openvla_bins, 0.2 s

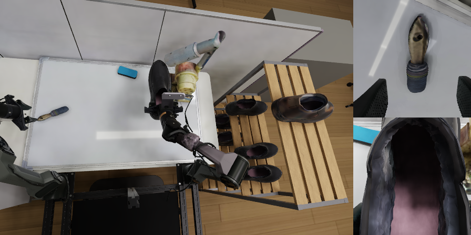R -69 -73 871, -23 -53 82, 97 -3 25, 74. L -657 -14 862, 9 9 99, -51 -85 12, 55. Camera 1057, 24 -29 -93

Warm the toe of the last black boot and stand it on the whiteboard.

125 130 128 127 127 121 84 128 128 128 128 128 128 141
